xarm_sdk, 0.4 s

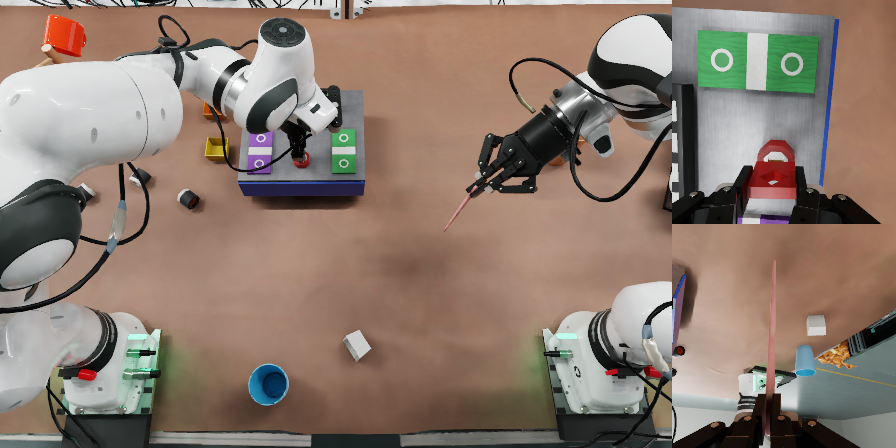R 237 -221 318, -38 68 -63, -87 -50 -1, 7. L 413 110 164, 0 0 -100, -100 -5 0, 39. Camera -99 22 1033, 36 1 -93, 0 -100 -1
right.set_servo_cartesian([237.0, -220.5, 318.5, -178.9, 50.6, -59.5])
right.set_gripper_position(70)
left.set_servo_cartesian([413.2, 110.0, 163.8, 179.9, 0.1, -87.1])
left.set_gripper_position(367)

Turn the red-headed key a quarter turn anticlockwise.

right.set_servo_cartesian([237.2, -220.4, 318.6, -178.9, 50.7, -59.4])
right.set_gripper_position(0)
left.set_servo_cartesian([412.6, 110.5, 163.1, 180.0, -0.3, -35.2])
left.set_gripper_position(2)
